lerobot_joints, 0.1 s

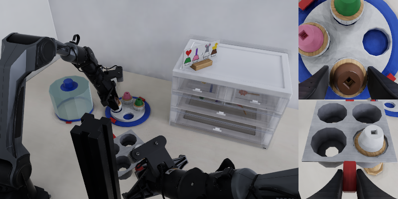R joints 68 78 -26 64 -14 -54, 131 11 142, 40 66 -64, 86 -51 1, 15. L joints 3 124 -81 -31 48 90, 441 261 48, 18 -36 -91, -89 -46 1, 44. Camera -199 -140 657, 72 30 -62, 38 -93 0
{"right_j1.pos": 68.3, "right_j2.pos": 78.1, "right_j3.pos": -26.0, "right_j4.pos": 64.4, "right_j5.pos": -14.1, "right_j6.pos": -54.1, "right_grip.pos": 15, "left_j1.pos": 2.9, "left_j2.pos": 124.0, "left_j3.pos": -81.1, "left_j4.pos": -31.1, "left_j5.pos": 47.8, "left_j6.pos": 90.2, "left_grip.pos": 44}

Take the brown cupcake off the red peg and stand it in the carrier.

{"right_j1.pos": 68.2, "right_j2.pos": 78.0, "right_j3.pos": -26.1, "right_j4.pos": 64.3, "right_j5.pos": -13.6, "right_j6.pos": -54.1, "right_grip.pos": 0, "left_j1.pos": 2.9, "left_j2.pos": 124.0, "left_j3.pos": -81.2, "left_j4.pos": -31.2, "left_j5.pos": 47.8, "left_j6.pos": 90.2, "left_grip.pos": 42}
